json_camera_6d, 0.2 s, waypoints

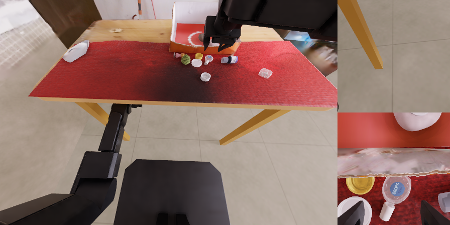R 166 -245 407, 4 13 99, 99 10 -5, 50. L -220 -101 633, -3 -50 87, 99 12 10, 99. Base. Camera 286, 0 -50 -86
{"right": {"position": [0.166, -0.245, 0.407], "rotation": [0.105, -0.987, 0.122, 0.994, 0.099, -0.053], "gripper": 0.050}, "left": {"position": [-0.220, -0.101, 0.633], "rotation": [0.153, -0.858, -0.490, 0.988, 0.118, 0.101], "gripper": 0.099}, "base": [0.000, 0.000, 0.000]}

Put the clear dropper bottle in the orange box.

{"right": {"position": [0.165, -0.236, 0.415], "rotation": [0.105, -0.987, 0.122, 0.994, 0.099, -0.053], "gripper": 0.050}, "left": {"position": [-0.220, -0.101, 0.633], "rotation": [0.153, -0.858, -0.490, 0.988, 0.118, 0.101], "gripper": 0.099}, "base": [0.000, 0.000, -0.001]}
